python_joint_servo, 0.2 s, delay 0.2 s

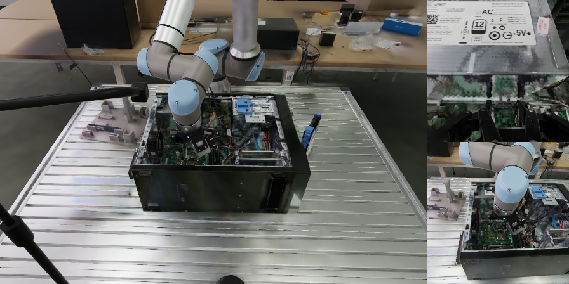R joints 68 -77 118 -109 -98 -20, 390 -58 46, -43 -1 -90, -2 100 0, 49. Camera 1095 35 688, -75 -2 -67, -3 100 0
arm.servo_j([1.188, -1.352, 2.058, -1.901, -1.717, -0.352])
arm.gripper.move(0.049)

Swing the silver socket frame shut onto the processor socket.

arm.servo_j([1.183, -1.378, 2.070, -1.920, -1.706, -0.362])
arm.gripper.move(0.038)
